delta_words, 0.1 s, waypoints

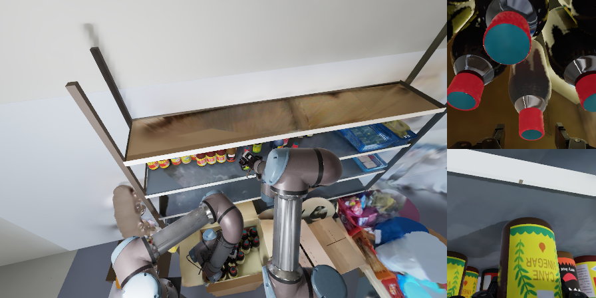R 114 923 771, -35 55 76, -91 -1 -42, 60. L 28 1438 283, 47 76 -44, 68 0 73, 56. Camera 992, -2 73 68, 100 2 0

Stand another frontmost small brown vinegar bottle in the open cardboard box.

R right 10 up 20 near 30 tipaway 0 close 39 L left 10 up 80 away 10 tipaway 0 open 1
